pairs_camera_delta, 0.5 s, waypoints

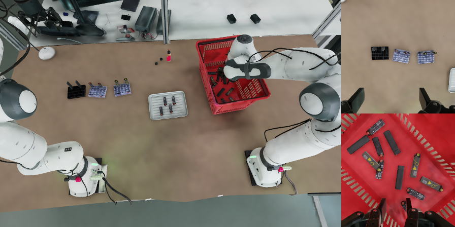R 344 -205 1175, 3 39 92, 86 46 -22, 37. L -563 -385 873, 2 41 91, 99 -15 4, 88. Camera 1166, -1 -41 -91

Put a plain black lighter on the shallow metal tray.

R: position x=+10 y=+44 z=+131 rotation rx=-0.8 ry=+2.6 rz=+8.8 grip=+1
